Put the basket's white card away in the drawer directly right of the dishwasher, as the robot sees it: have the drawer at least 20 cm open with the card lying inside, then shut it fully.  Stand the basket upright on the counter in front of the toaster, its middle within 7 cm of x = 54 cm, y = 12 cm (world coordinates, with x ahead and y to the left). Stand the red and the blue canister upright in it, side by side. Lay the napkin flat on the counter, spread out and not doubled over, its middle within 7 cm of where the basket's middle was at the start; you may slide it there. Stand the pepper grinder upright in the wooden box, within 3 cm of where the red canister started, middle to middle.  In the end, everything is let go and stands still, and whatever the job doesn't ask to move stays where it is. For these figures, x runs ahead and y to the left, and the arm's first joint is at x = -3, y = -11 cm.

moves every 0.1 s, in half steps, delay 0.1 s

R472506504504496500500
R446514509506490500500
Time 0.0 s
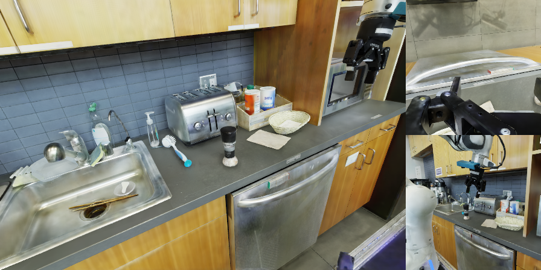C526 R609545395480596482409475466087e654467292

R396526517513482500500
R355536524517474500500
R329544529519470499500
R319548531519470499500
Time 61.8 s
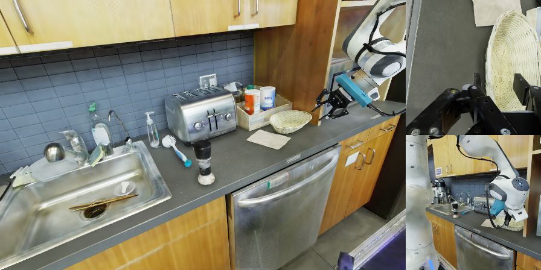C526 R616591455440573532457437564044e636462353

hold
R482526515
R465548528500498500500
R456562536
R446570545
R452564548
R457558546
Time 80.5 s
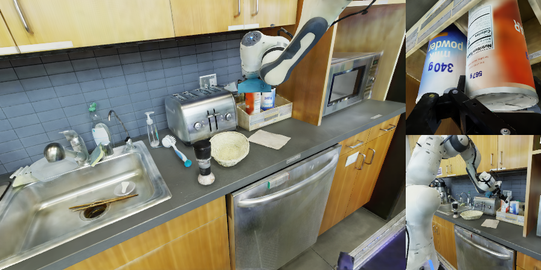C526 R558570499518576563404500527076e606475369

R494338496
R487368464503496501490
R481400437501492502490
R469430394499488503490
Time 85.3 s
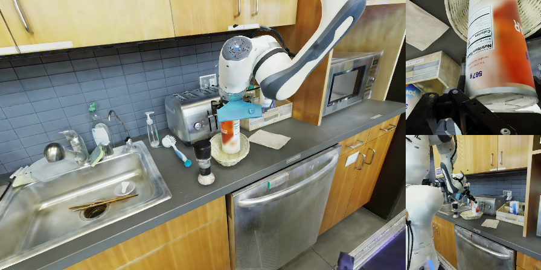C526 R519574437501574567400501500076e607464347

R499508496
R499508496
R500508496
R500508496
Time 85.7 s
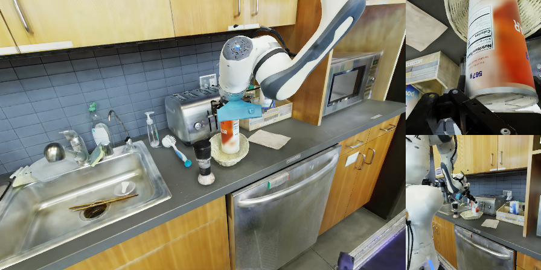C526 R519574437500574567400500499076e607464347

R500506496
R500506496498500501514
R500506496498500501511
R500506496498500501511
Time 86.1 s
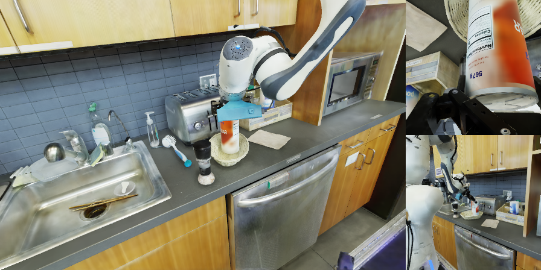C526 R519574437499574567400500499078e607464347

R503506497499500498506
R506502500
R506500500
R506498500
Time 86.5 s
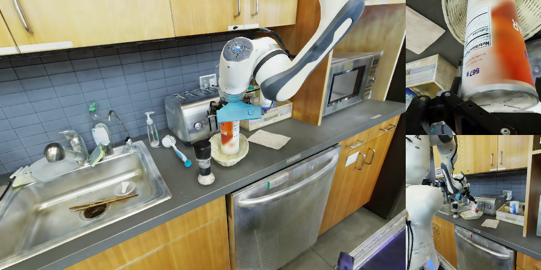C526 R518575437499575566400499499087e607464347

R506496500
R506496500
R506496500
R506496500
R507472478
R507446455
R510426441
R516414434
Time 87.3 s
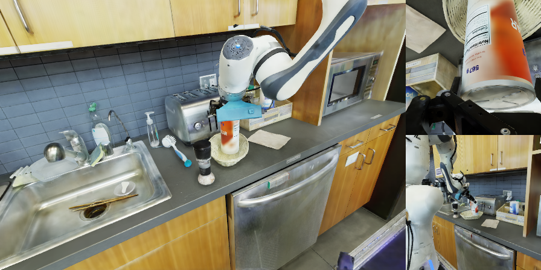C526 R518571434499574567400499499087e609463345

R541428472
R562448513497504499500
R594468570497506497500
R613478610497506497500
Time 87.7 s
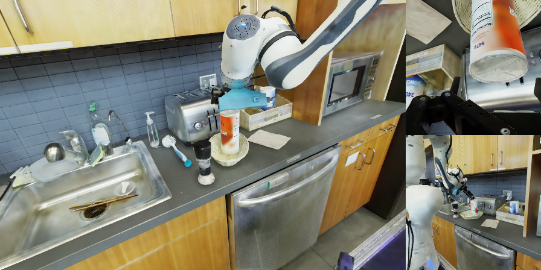C526 R522562432500573568400500500087e615460340

R620486635496506500500
R619490642495504504500
R615494643497504503500
R609496645497504503500
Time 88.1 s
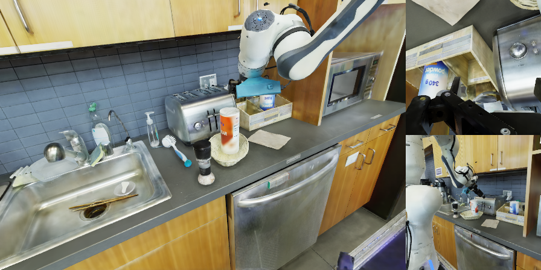C526 R542560452505574567400501506087e619460342

R602500650499506503500
R598506656499508503500
R594512661499508503500
R593516664499508503500
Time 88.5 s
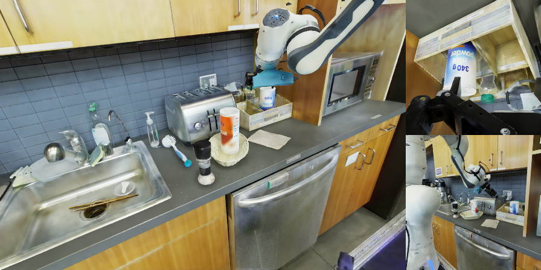C526 R562559473509574567401502512087e620461348

R576516647499506503500
R561514631500504504500
R527510590
R502506557
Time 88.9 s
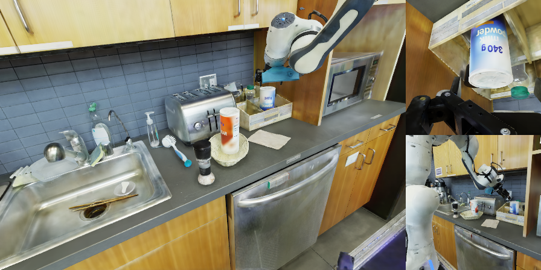C526 R578561493513575565402502517087e619465357

R487502533
R482500521
R485498518
R485498516
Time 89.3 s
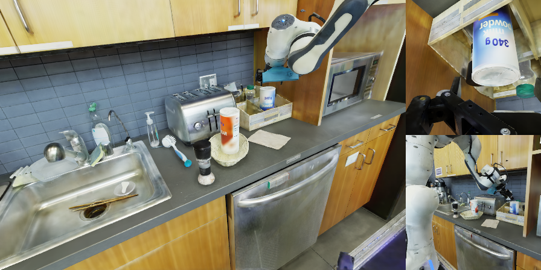C526 R578561495512575565402501517087e618466360

R488500515
R493502511
R498502507
R501502504
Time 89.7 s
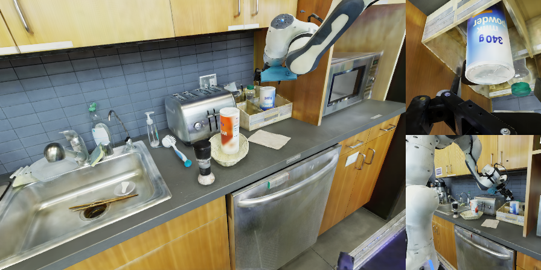C526 R576561497511575566401500516087e617467361

hold
R504498500
R504498499
hold
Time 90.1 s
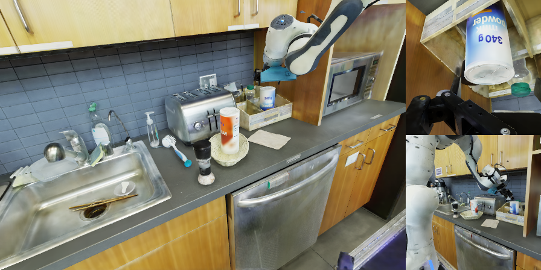C526 R576562497510575566401500516087e617467362

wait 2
R507524514
R515550529
R517564545
R513568557
R507558566
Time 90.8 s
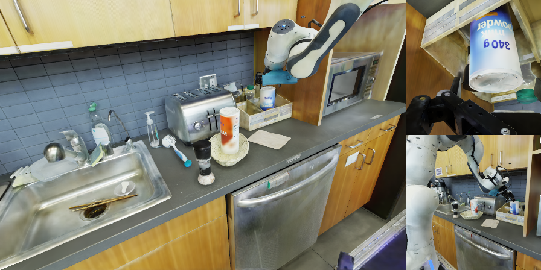C526 R578567500510575565401499516087e616469365

R502546568
R498528552
R498516535
R497506520
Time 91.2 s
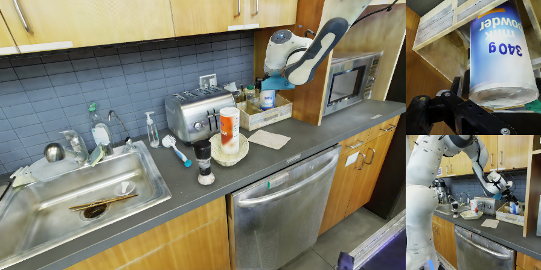C526 R579574508510575565401500516087e614475373

R498500511
R498498505
hold
hold
